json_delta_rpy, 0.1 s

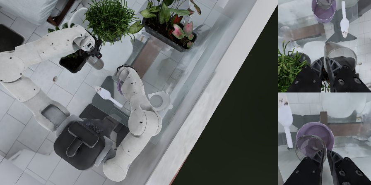R 391 20 134, 3 0 -100, 100 1 3, 6. L 398 291 267, -1 1 -100, -98 17 1, 4. Camera 302 -111 1191, 6 4 -100, 58 -82 0

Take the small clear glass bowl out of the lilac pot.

{"right": {"position": {"x": -9.7, "y": -9.5, "z": 4.6}, "rotation": {"roll": 0.0, "pitch": 0.5, "yaw": -0.1}, "grip": 0.00}, "left": {"grip": 0.00}}
